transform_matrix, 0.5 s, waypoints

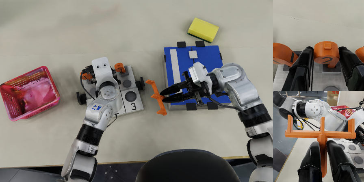R 286 -29 172, -20 97 -16, 98 20 -3, 14. L 441 149 52, 85 20 -49, 23 -97 -1, 30. Camera 76 54 682, 41 -2 -91, -4 -100 0
right matrix: -0.002 0.980 -0.200 0.286 0.163 0.198 0.967 -0.029 0.987 -0.031 -0.160 0.172; gripper: 0.014
left matrix: 0.478 0.232 0.847 0.441 0.109 -0.973 0.204 0.149 0.872 -0.005 -0.490 0.052; gripper: 0.030

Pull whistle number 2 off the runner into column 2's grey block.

right matrix: -0.006 0.978 -0.208 0.286 0.155 0.206 0.966 -0.028 0.988 -0.026 -0.153 0.173; gripper: 0.000
left matrix: 0.483 0.232 0.844 0.439 0.107 -0.973 0.206 0.149 0.869 -0.009 -0.495 0.049; gripper: 0.046
